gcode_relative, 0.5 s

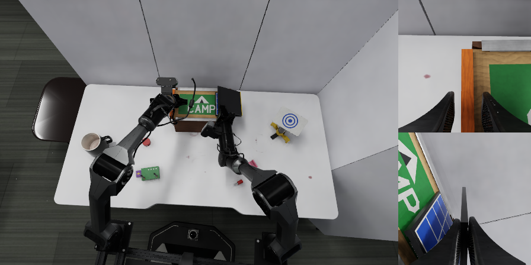R 491 -80 180, 99 13 -8, 13 -34 93, 6. L 530 131 165, 58 2 -82, 4 -100 0, 25. Camera 52 -18 996, 37 3 -93, 7 -100 0

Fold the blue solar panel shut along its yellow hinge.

T1 G91 G1 X-3.2 Y1.0 Z-12.7 A-3.1 B-0.3 C0.5 S19.0
T2 G91 G1 X0.0 Y0.0 Z0.0 A0.0 B0.0 C0.0 S26.2
